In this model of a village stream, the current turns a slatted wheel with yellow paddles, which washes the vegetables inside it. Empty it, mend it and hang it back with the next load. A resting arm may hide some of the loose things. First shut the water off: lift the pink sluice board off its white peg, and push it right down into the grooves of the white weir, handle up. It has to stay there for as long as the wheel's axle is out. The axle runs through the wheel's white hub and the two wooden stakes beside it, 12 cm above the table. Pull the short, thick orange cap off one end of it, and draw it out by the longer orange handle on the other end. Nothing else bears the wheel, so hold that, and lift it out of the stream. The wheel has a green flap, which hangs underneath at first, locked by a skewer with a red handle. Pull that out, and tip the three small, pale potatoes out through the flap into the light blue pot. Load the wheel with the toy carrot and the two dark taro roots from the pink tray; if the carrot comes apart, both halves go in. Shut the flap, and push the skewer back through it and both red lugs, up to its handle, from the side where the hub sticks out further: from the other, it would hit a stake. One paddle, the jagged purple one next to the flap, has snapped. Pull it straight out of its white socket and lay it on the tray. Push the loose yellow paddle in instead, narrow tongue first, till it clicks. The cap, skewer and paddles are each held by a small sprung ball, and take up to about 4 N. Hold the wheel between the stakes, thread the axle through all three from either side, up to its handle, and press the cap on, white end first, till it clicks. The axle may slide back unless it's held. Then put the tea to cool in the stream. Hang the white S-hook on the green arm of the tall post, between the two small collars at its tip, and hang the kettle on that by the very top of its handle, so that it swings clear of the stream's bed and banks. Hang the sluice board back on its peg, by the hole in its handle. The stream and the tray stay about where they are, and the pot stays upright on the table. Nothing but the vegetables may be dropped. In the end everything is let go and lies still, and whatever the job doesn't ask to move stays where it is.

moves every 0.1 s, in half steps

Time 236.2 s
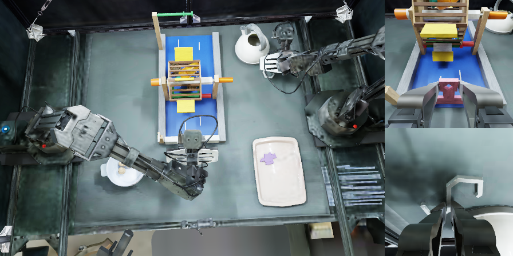C572 R571742388499586551400500497004 L496724320499550587400501498027

hold
hold
R500500500
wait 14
R498504500
R496508500496498500497 L502500500
R496478498494500502497 L500486498
R492446495494500504497 L500474498
R490434497498504506497 L502468498
R469430490493510520497 L500448498
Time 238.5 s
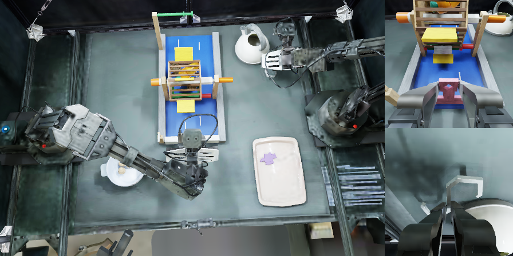C572 R571736386499589546400501497004 L496722320498549587400501498027

R456434477486512529497 L500438498
R442436474481514537497 L491434483502500500490
R438440475481514539497 L482438469
R437446481483514539497 L470458446506502498490
R439446490483514539497 L461474427506504498490
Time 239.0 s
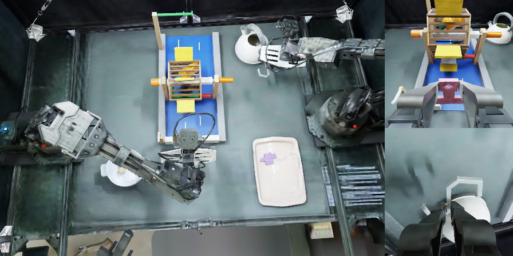C572 R562728379484593534402480507004 L493711317496547588400500496027

R452456499490510529497 L470488442506504498490
R452456505490510529497 L455500459
R443454506490512533497 L438512471
R455460511494510528497 L449510480
R451458513494510528497 L443514480
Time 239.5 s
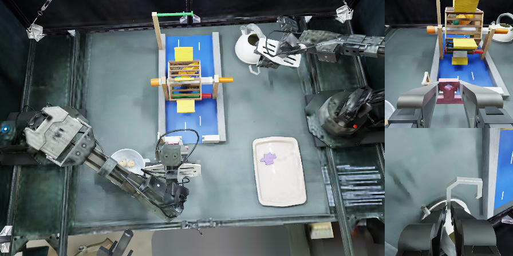C572 R552721376467591524410462520004 L482712308498545589400501497027

R443452514492512531497 L435522485
R453458515494510526497 L449518488
R449460518494512528497 L460518495
R440458520490514533497 L462522503
R428452525489516539497 L474518504
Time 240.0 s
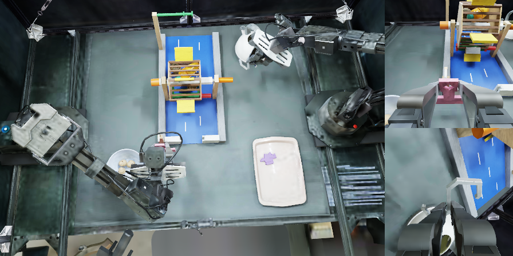C572 R542715377451585519421448532004 L472716308498545589400501497027

R428450531487518539497 L486508499
R425450533487520539497 L494504496
R425450537487520539497 L496502496
R423452539489522539497 L496502496
R423450541489522539497 L496502494
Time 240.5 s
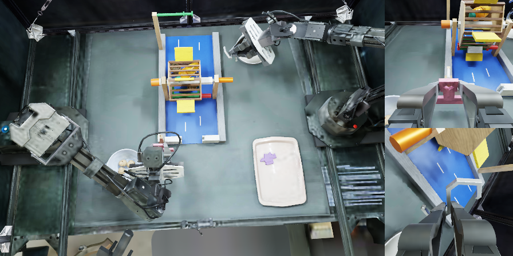C572 R528710381434573517440435547004 L471716308498545589400501497027

R423454541487524539497 L496502496
R421452540485524539497
R417454540485524537497
R415454538485522537497
R419456532485522535497
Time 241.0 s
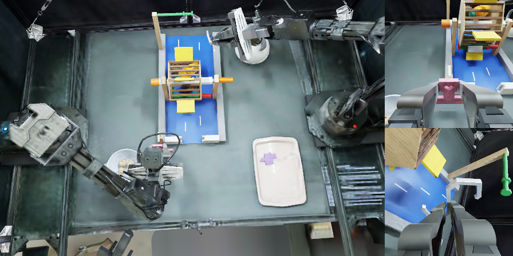C572 R510703390420555523470430565004 L471716308499545589400501498027

R430458529486520531497
R440462524488516525497
R459468515495508518497
R465468512497506516497
R465466510499506516497
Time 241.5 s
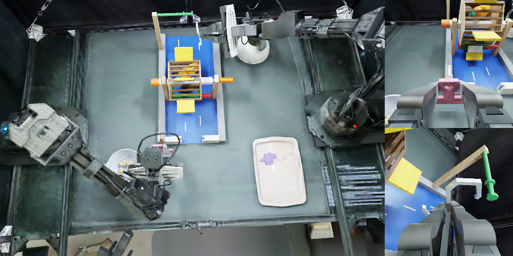C572 R502701395416547528487433573004 L471716308499545589400501498027

R465466508499504514497
R468466506499502512497
R472466506501502512497
R473468506501502512497
R474468504501502512497
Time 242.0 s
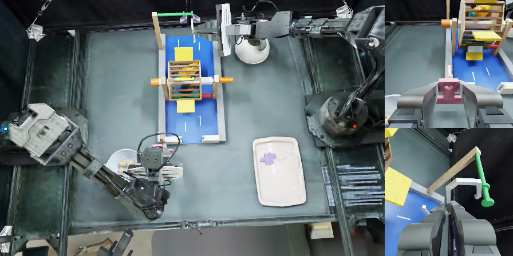C572 R498701396415544530493435576004 L471716308499545589400501498027

R474468504501502512497
R476466502503500510497
R482468501503498508497
R486468499506498506497
R488468499506498506497
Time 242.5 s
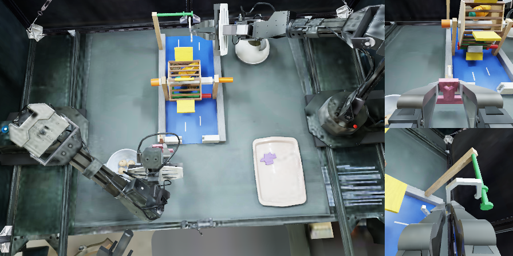C572 R496700397415542531497437577004 L471716308499545589400501498027

R488470497506496504497
R488472497506496504497
R492476497506498504497
R494480498
R496482500
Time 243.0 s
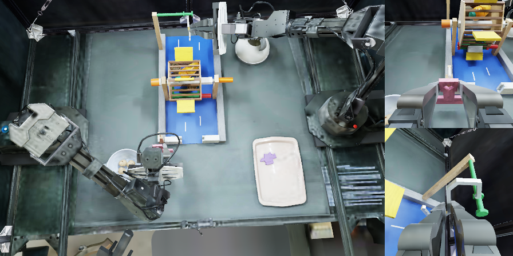C572 R494698397414540531497435576004 L471716308499545589400501498027

R500488500
R500494500
hold
hold
hold
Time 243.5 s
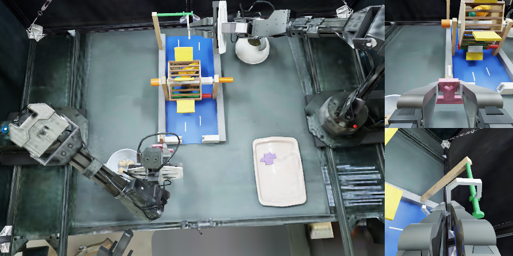C572 R494697397413539531498434576004 L471716308499545589400501498027

R499498514502500502497 L502500502500500502490
R496494528504500506497 L502498506
R497498540 L501500508500498504490
R503510548 L501498510
R505522544 L501498518
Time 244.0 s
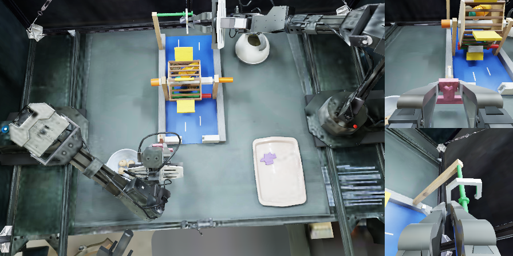C572 R493695401411535530499433574004 L471716308498545589400500498027

R505528538 L502500524
R505530536 L502500526
R507530537496506500497 L502502526
R510522531498506500497 L501500520
R510522527 L501502518
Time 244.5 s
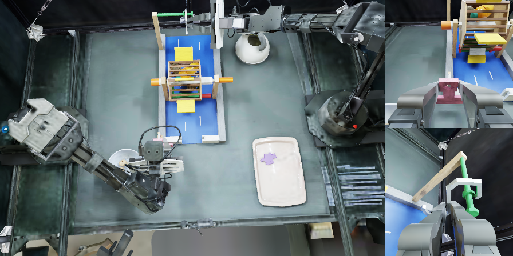C572 R492698403411535530498432574004 L471717312497545589400499497027

R510522523 L501502518
R510524523496506500497 L503504518
R511524519496506498497 L503506514
R511520517 L501512510
R511518515 L502508506
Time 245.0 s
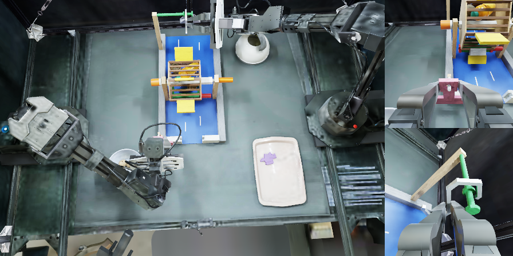C572 R492699404411534531499432574004 L471718314498546589400499498027

R511518515 L502506506
R511518515 L500504506
R509516513 L502504506
R508510507 L500504506
R504508500 L500504506
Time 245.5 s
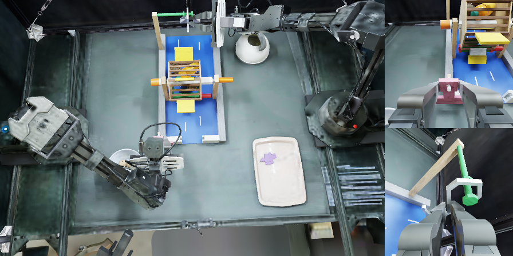C572 R493701407412535532500433574004 L471718315498546589400499498027

R498506494 L500504504
R498504494 L500504502
R498504496
R498502496
R498502496
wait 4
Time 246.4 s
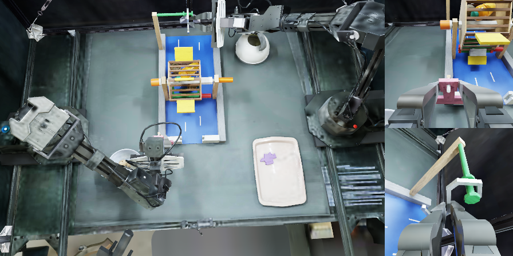C572 R493701407412536532500433575004 L471718315498545589400499498027

R500498498500498500517 L500502500500500502519
R500498498500498500517 L500500500500500502519
R500500500502500500512 L500500500500500500513
hold
hold
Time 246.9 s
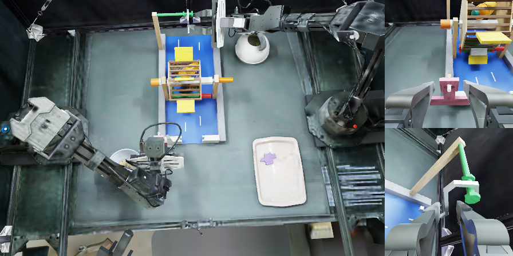C572 R494701407412536532500433575020 L471719315497545589400499497045

hold
hold
R525490488 L501488480
R549482481 L503478460
R565472483509494493500 L498464448
R571474487515490485500 L492456443
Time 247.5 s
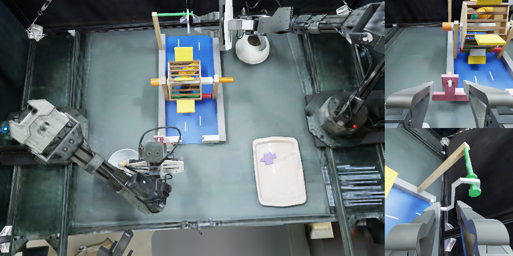C572 R501699402412538529495432573020 L470715310496544590400498496045

R566486497522486475505 L485444453
R558494500526482472505 L478434464
R552498502528482468506 L488448477
R550500500528480468500 L495468486
R550500500528480468505 L501484490
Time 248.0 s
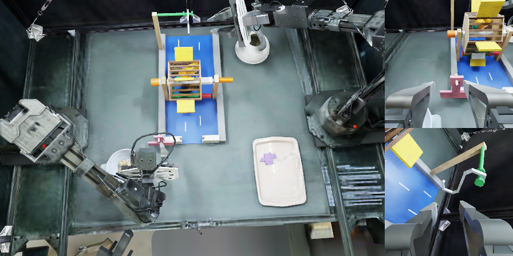C572 R512699399418552524469424557028 L467708306496543590400498496045

R550500504530480468500 L503486490
R550502504530482468500 L503488492
R550502504528482468500 L503488492
R550504504528482468505 L501490492
R550502504530480468505 L500494494
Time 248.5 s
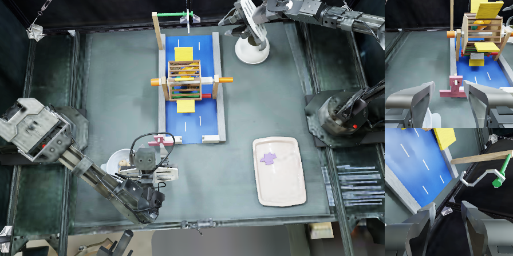C572 R522700397428566522442425534034 L467706305497544590400499497045

R548502503528482468506
R548504503528482468500
R548504503528482470500
R548502503528482470500
R546504501526482470505
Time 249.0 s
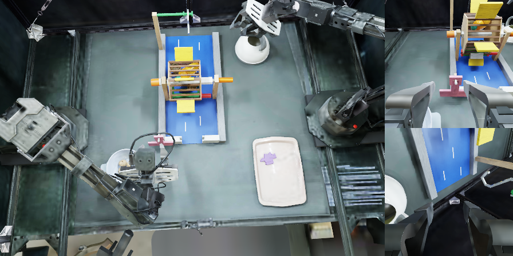C572 R533701396442577526422438508039 L468706305497545589400499497045

R546506499526482470505
R542506499526482470500
R538506495526480470500
R540508495526480470500
R540508495526480472500
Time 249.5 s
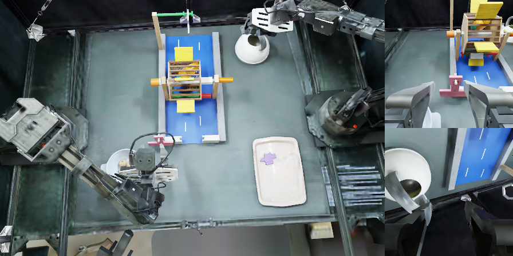C572 R544703395457583534410460483043 L468706305497545589400499497045

R538508495526480472500
R538510495526480472500
R534510496524482474500
R530508498522484477500
R524508498517488481500
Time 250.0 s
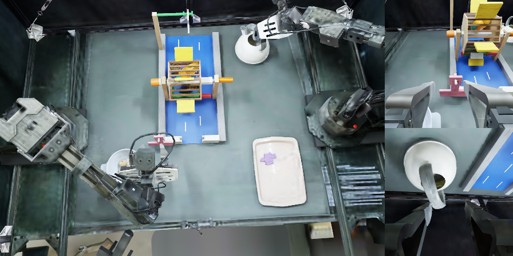C572 R553705393469584544408485464043 L468706305497545589400499497045

R512504499511492489500
R508506499509494493500
R508506499509494493500
R510506499509494491500
R508506499509492491500
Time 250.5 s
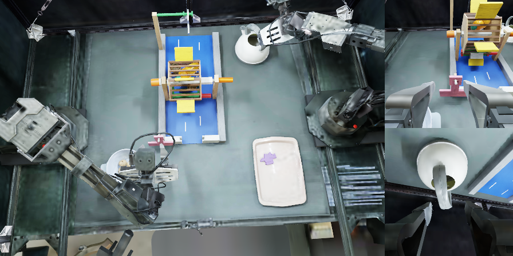C572 R557706393474584548409496458043 L468706305497545589400499497045

R510508497509494491500
R506506498506496494500
R498504500
R496502502
R494502500
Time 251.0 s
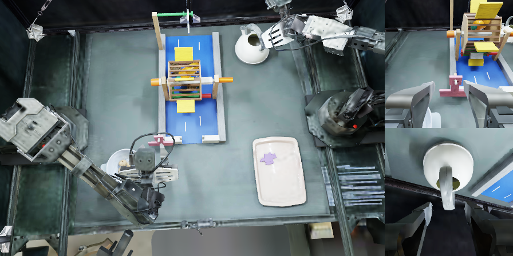C572 R559706393476583551411501455043 L468706305497545589400499497045

R494504500
R494504500
R494504500
R496502500
hold
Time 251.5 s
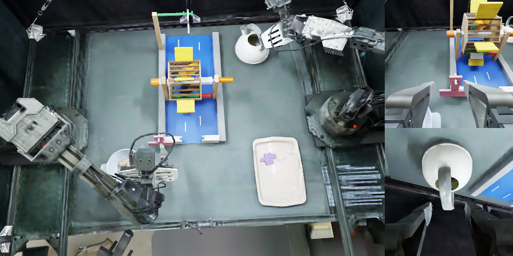C572 R558707393475583551411501455043 L468706305497545589400499497045

hold
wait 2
R502498504500490500500
R501496508500480500500
R501510518502486500500
R498522524
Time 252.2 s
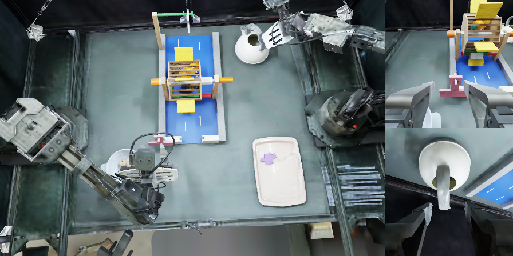C572 R557708394471582548415501447043 L468706305497545589400499497045

R494530522
R499522514
R501516514
R501516514
R501516514
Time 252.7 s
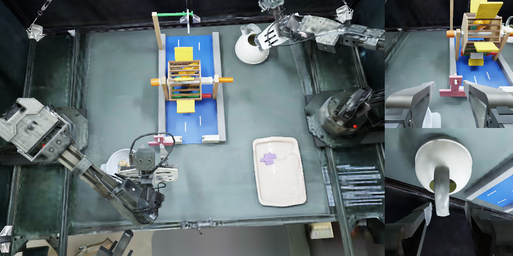C572 R555712396470582548416501446043 L468706305497545589400499497045

R503516514
R501514514
R503514514
R503512512
R503506508
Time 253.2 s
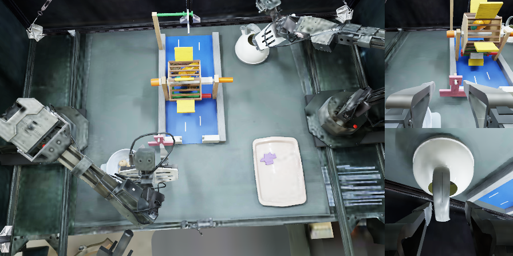C572 R554715398470582548416501446043 L468706305497545589400499497045

R506504506
R508502507
R508500505
R506500504
R506500504
R506500502
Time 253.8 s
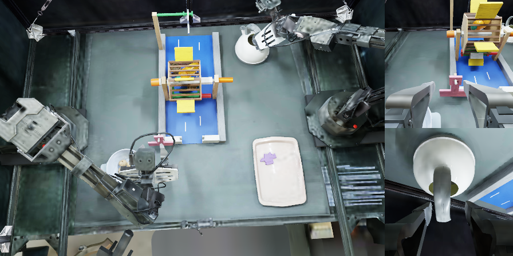C572 R554715398471582548415501447043 L468706305497545589400499497045

R506500502
hold
hold
hold
hold
R498498500500500500460
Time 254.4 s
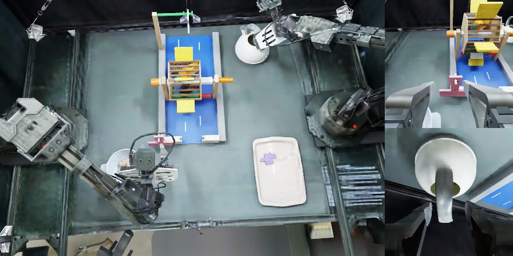C572 R555716399471583548415501448036 L468706305497545589400499497045

R500498500500500502460
R498498500500500500472
R498498500500500500479
R498498500500500500480
R498498500500500500480
R498468502
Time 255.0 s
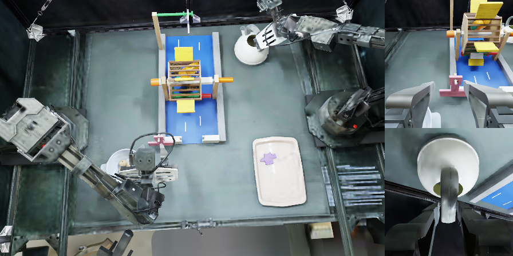C572 R555716399471583548415501448022 L468706305497545589400499497045

R498438502
R488418501502490502490
R478416500504480502490
R470442500504468502490
R464464499504462504490
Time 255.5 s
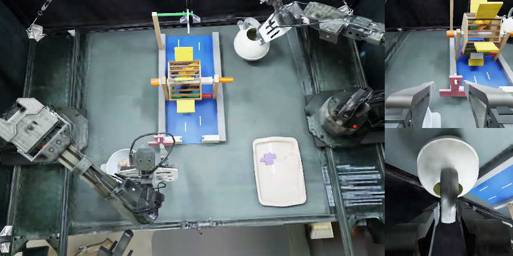C572 R553704397466583543425503434022 L468706305497545589400499497045

R462480501502460504490
R460488501502460504490
R460492501500460504490
R460490501502460504490
R460490501500462504490
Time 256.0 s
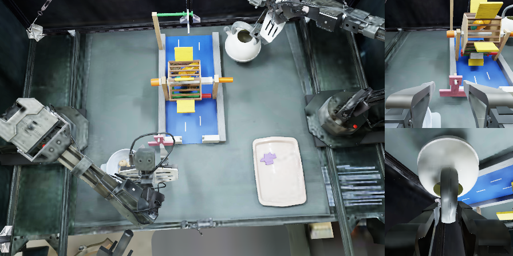C572 R546703396453583530452504412022 L468706305497545589400499497045

R458492499500460504490
R460490499500460502490
R460492499500460502490
R454492497500458502490
R448492496502458502490
